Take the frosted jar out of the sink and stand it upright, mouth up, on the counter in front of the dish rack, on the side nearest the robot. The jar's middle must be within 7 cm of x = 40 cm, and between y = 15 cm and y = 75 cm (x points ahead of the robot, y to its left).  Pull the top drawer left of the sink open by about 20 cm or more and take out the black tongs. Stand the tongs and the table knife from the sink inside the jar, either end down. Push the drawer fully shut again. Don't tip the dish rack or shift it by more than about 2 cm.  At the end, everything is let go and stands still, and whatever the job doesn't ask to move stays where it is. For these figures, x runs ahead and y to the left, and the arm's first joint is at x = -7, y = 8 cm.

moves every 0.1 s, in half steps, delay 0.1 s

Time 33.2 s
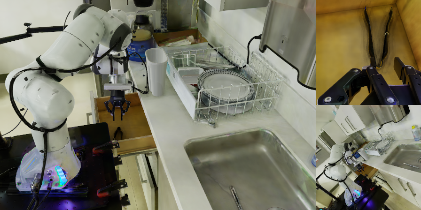C537 R444737534501580440400497494037e448595492

R502524512503502494500
R502518512503502494500
R503518510503502494500
R502518508503502494500
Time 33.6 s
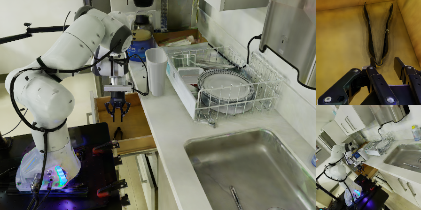C537 R444739535501580440400497495037e448597493

R503518505502502495500
R502516504
R504510503
R504506503
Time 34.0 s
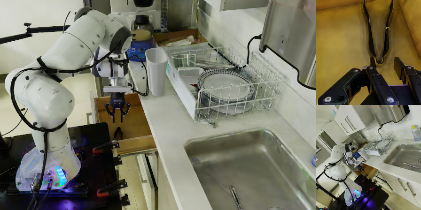C537 R444741536502580440400499496037e448598494

hold
hold
hold
hold
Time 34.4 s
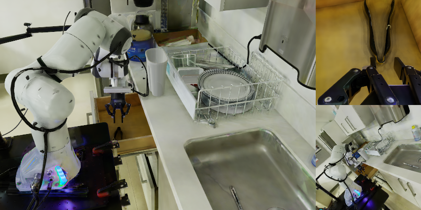C537 R444741536502580441400500496037e448599494

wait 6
R498514492
R499534485500496500500
R500544482
R499550480
R498548483
R500542487
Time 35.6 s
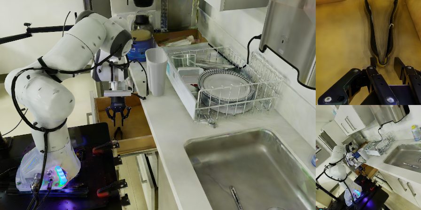C537 R444746534503580441400500495037e448601495

R501528493
R502518499
R502510504
R501506506
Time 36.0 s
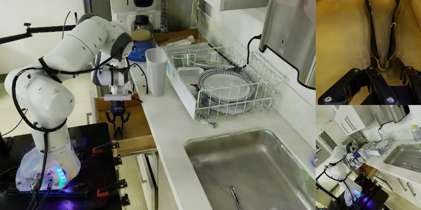C537 R444750532503580440400499494037e448604495

R501504506502500499463
R500506504502500499463
R501506502502500499466
R501504502500500500475
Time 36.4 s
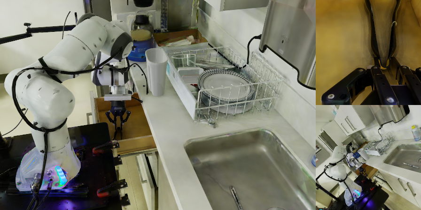C537 R444750532503581441400500494025e448604495

R501504502500500500475
R501504502500502500475
R501504502
R501504502
R500504500
R500504500
R500504500
R498504501
R498504501
R497504499
R497504499
R497504499
R497504499
R497504499
R497504499
R497504499
R497504499
R497504499
R497504499
R502468512
R506432524
R512382527
R513336520
R514296504
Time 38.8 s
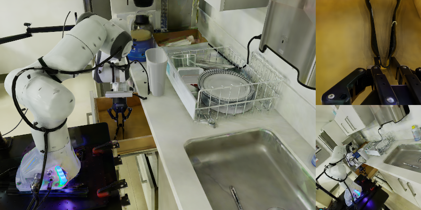C537 R447746537504582442400502496024e448601494

R516276487496498505490
R518270475500500504490
R518270466505502504490
R517276473514510501490
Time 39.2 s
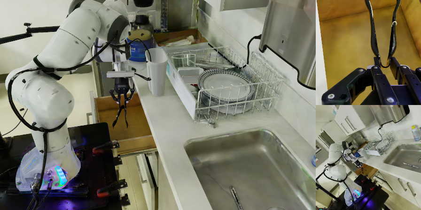C537 R451719543504583444400504498024e446585488

R517280480523518497490
R514286493536528492490
R514294504547536486490
R513302511553542481490
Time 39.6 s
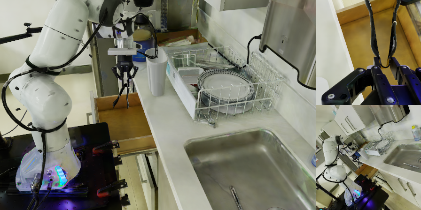C537 R457689549501591458401506510024e442565475

R511308512556546477490
R509314513556548477490
R509318513556550477490
R523328513555554475490
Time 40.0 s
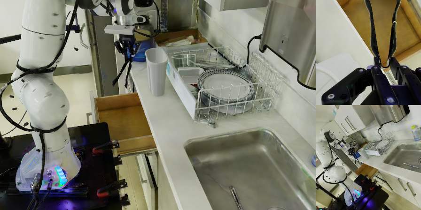C537 R461660560504599488407508536024e431550460

R536338513554556474490
R565362511547562473490
R589382510541568476490
R623412510533572476490
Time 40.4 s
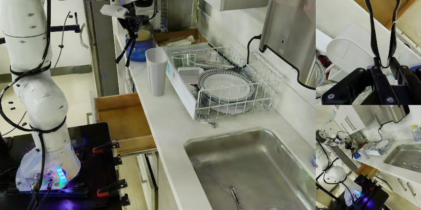C537 R469634569517597515423504564024e420543449

R651434511525576475490
R661458514517574480490
R663476522511570483490
R636492521506558490490
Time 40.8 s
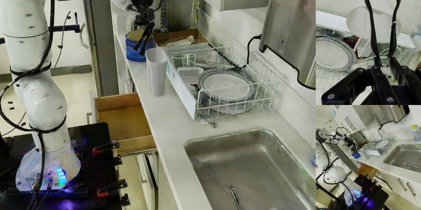C537 R491621571537591519453501588024e422543449

R607498518503546494490
R560502511498528496490
R525498505496516497490
R503496496495508498490
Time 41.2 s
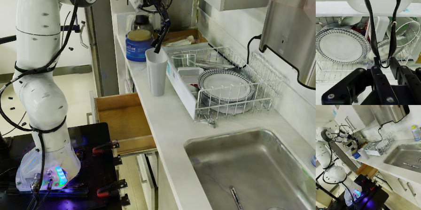C537 R508622574544589514473498596024e432548456

R494494489493504499490
R494494485493504499490
R495496482493502499490
R497496486
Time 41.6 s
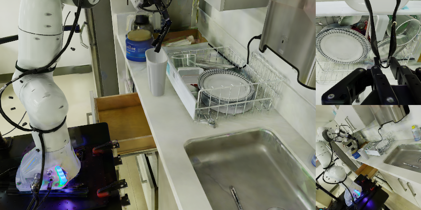C537 R508621575544589513476498597024e433549457

R498498488
R497498490
R496498493
R497496495
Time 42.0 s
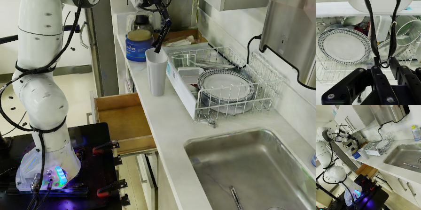C537 R509621574544589511476500597024e433549457

R495496496
R495496496
R496498497
R498502496
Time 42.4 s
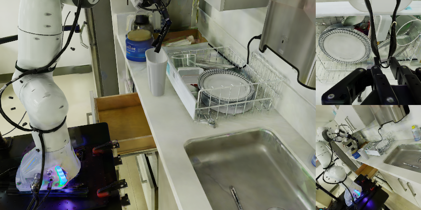C537 R508621574544589511476500597024e432549457

R498504496
R498504496
R498504496
R501502497
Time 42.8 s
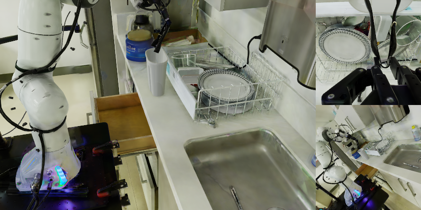C537 R508621574544589511476500597024e432549457

hold
hold
hold
hold
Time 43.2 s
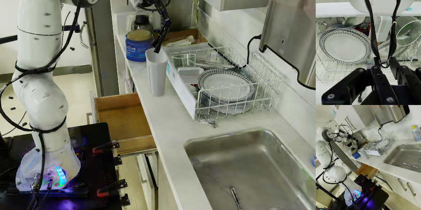C537 R508621573544589510476500597024e432549457

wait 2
R494540501502500495490
R488578499503500489490
R480620497505500484490
R477644494508502480490
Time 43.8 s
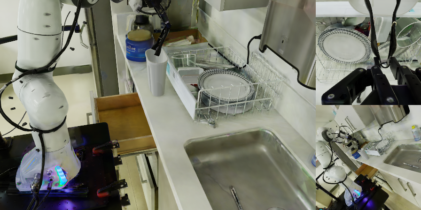C537 R507626573547588511475502597024e432549457

R475654495509504479490
R475656500510504481490
R478644505509504484490
R481630508510504488490
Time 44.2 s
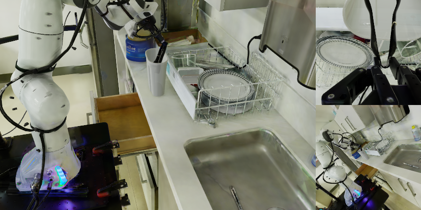C537 R504649571557581513474503597024e433550459

R490602512509504491490
R497580515508504494490
R500564518507504496490
R500556518508504498490
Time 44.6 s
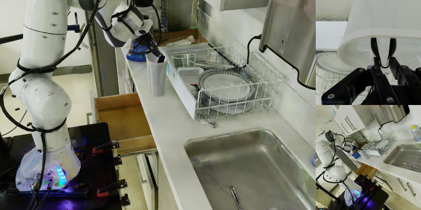C537 R501664570560579514474503597024e436553464

R502540517506504499490
R503526519506504499490
R505514518506504499490
R506508520506504499490
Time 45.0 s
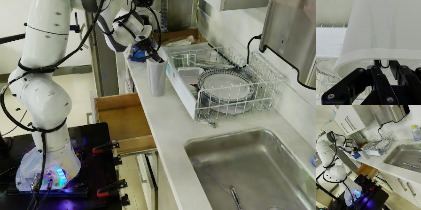C537 R501670569561578514475502597024e437555466

R506508520506504499514
R506508520506504499510
R505506518504502500510
R504506516
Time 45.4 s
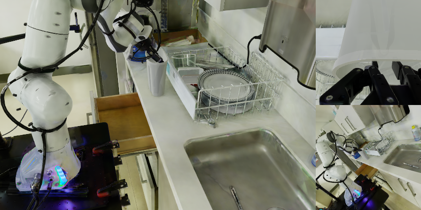C537 R501670570561578515476501597032e437555466

R504504512
R504504507
hold
hold
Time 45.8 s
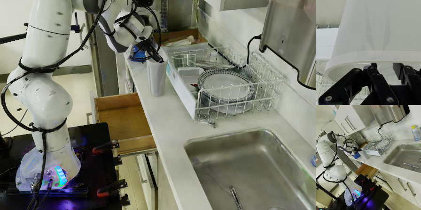C537 R501671572561578515476500597034e437556468

hold
R498498496
R498498496
R498498496
R498498496
R498498496
R498498496
R498498496
R498498496
R498498496
R498498496
R498498496
R498498496
R498498496
R498498496
R498498496
R493468495
R488438495
R465410489
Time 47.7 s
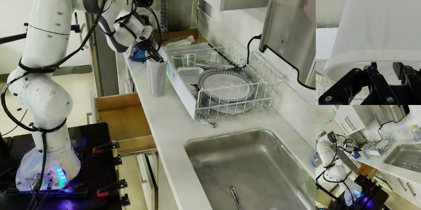C537 R501669572561578516476499597034e437556467

R443396478
R401416458486490499466
R369440440475478495466
R349492424458458493469
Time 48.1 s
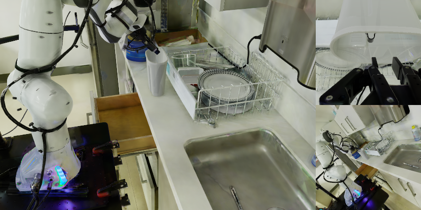C537 R493656573561577518472499596026e430550461

R341530414445442491478
R347556411437434488488
R352566413436430486500
R359570421438430485500
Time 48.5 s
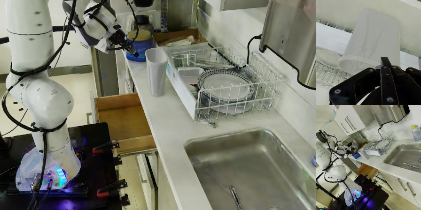C537 R468660563560578518446523581000e420544454

R362570428441432483500
R368574434447436481500
R372578441451440481500
R375586448456448480500
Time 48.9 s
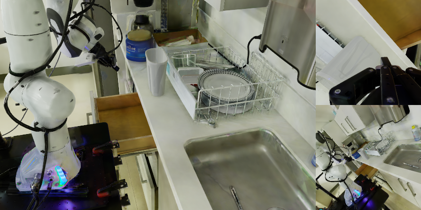C537 R445673552559579516425546548000e415544454

R377598456461452482500
R378610465464458483500
R378620470465462485500
R376626475467466486500
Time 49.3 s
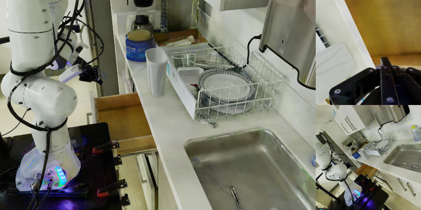C537 R426687542562576517422560518000e412546460

R373630479470468486500
R376638484474470489500
R378644488476472488500
R402662495481480490500
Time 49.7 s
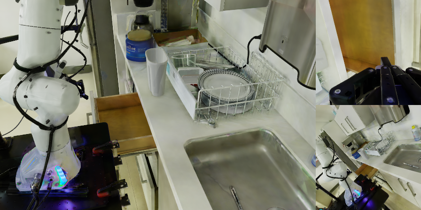C537 R408704535564574518425566492000e411556476

R426680501485488492500
R459688508490496494500
R482690514494502497500
R506654520496504497500
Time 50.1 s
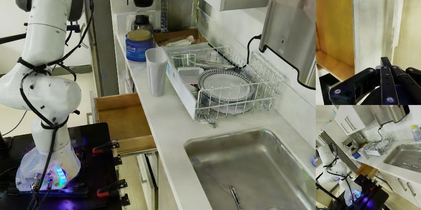C537 R397726532565574519429567480000e408573492

R518616522499506498500
R514570522501506497500
R507538521503504496500
R496518518
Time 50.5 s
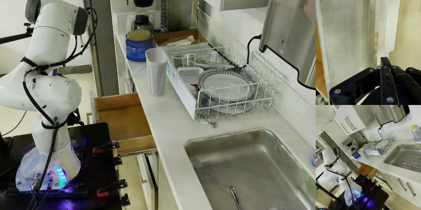C537 R399741533565574517429567479000e407587500

R494512514
R497510511
R497512511
R498512508
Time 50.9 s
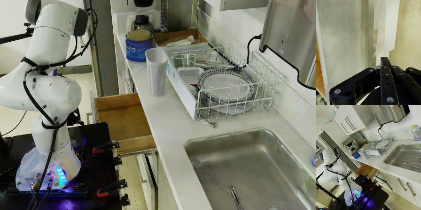C537 R399742534565574518429567480000e407588501

R499510503
R500508500
R502504499
hold
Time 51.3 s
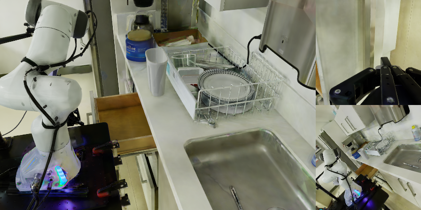C537 R398744535566573518430568481000e406590502

hold
R502496499
R502496499
R502496499
R502496499
R502496499
R502496499
R502496499
R520496503
R539498509
R571498519501500497500
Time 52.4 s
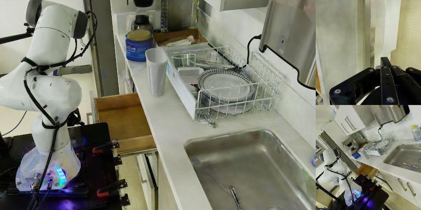C537 R400744535567572517430569481000e407590502

R593498526502500495500
R624498534503498489500
R655498540505498484500
R671498545504498482500
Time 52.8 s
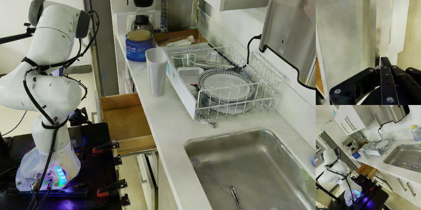C537 R411744538570569518433572483000e410591502

R676498547503500480500
R672498547503500480500
R665502546503500480500
R651506542500498487500
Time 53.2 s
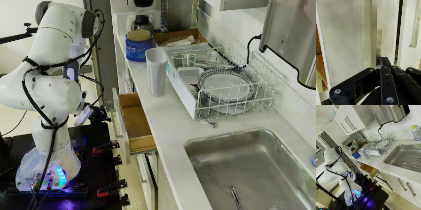C537 R436743544577561520441579486000e415591502

R640512542496496493500
R615516534495496498500
R597518530494496501500
R573520522494496501500
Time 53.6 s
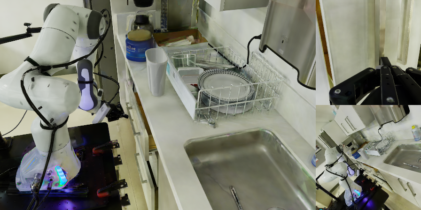C537 R457742550580556521445583488000e422592501

R552522518495496503500
R537524514493496504500
R530524514493494504500
R530524514493494504500
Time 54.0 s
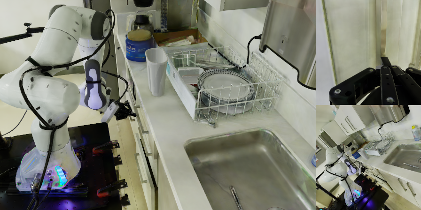C537 R466741552581555520446583489000e426593501

R534524514493494504500
R528526510494496506500
R520526508494496506500
R509526504494496506500
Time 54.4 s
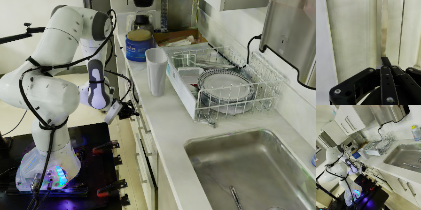C537 R470741553581555520446583489000e427593500

R500500500500500500500
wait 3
R468484490
R437468479499500503500
R428436459496500514534
R433406438493500524534
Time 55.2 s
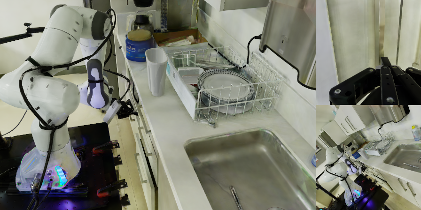C537 R467740554580556521445583488001e427591499

R463380422487498536531
R487366412483498545521
R511362401481498549513
R520362397479498550500
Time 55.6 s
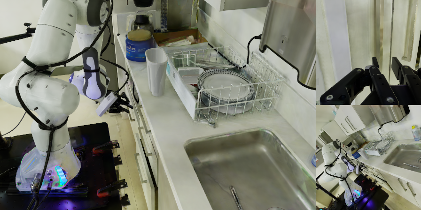C537 R461726547570569519432572486031e427574490

R529374392479496550500
R531386391481496549500
R544404391483496545500
R556418391484498542500
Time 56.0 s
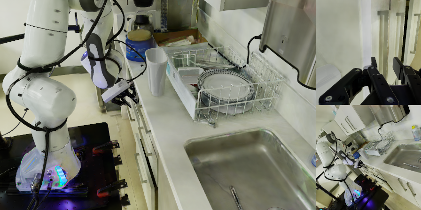C537 R467709534550586511416551481033e433556470

R563434397485498540500
R543456427490496528500
R544464434493494526500
R527476452497494520500
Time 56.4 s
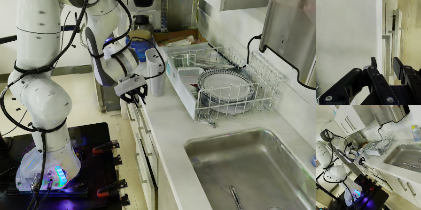C537 R477701520534594503408534480033e434549456

R537474446495496521500
R528478458495494516500
R545470444495496521500
R560468430492496523500
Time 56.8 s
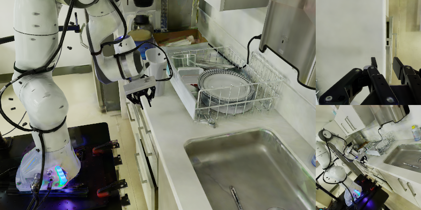C537 R484698513524597501405523480033e435547451

R579464413491496525500
R591464407490496523500
R595466409491496521500
R597472417493496517500
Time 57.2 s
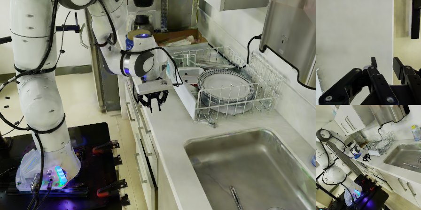C537 R496694500511599496402510481033e435545445

R595476423495496516500
R598482425496496514500
R601488426495496512500
R606498426498498508500
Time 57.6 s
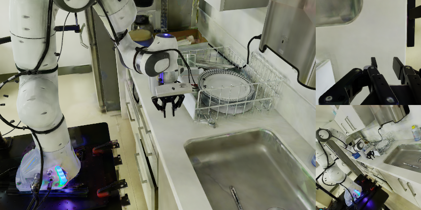C537 R510690486505600492402504482033e438545441

R608506427499498507500
R611512428498498505500
R613512427498498505500
R615512426498496505500
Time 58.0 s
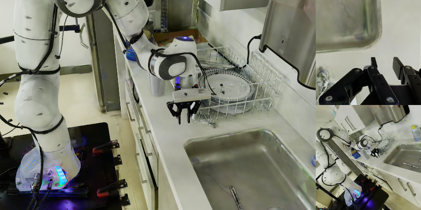C537 R525689473504599490401502484033e443547438

R616512425497496504500
R619512421
R619512421
R620514419497496504500
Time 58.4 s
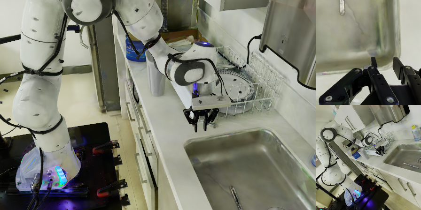C537 R541688461503599489401502485033e451551435

R620514419
R621528420495496503500
R620540423492496502500
R609572433485496501500
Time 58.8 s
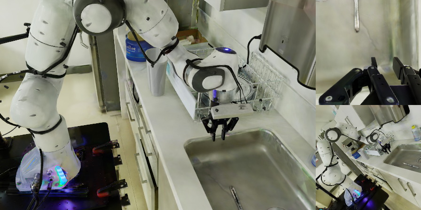C537 R556689448503599487401501486033e459557433

R598598441480496501500
R575626462475496500500
R559642478472498499500
R547650491469498496500
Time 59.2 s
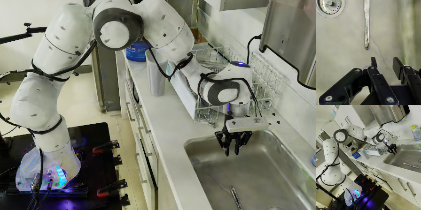C537 R567700439503598478401500485033e470568434

R545650499469498494500
R542632498473498492500
R541614496477498492500
R537574494485498492500
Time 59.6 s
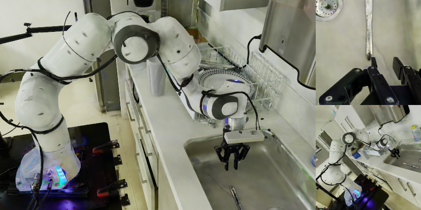C537 R569720439503593464401498485033e478581441

R534542491490498494500
R529520491495498496500
R523510492
R516508492
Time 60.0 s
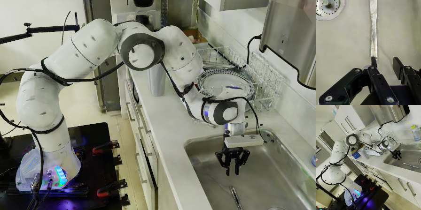C537 R572726439505592460401499485033e481588445

R512512493
R508514494
R504512495
R504508498
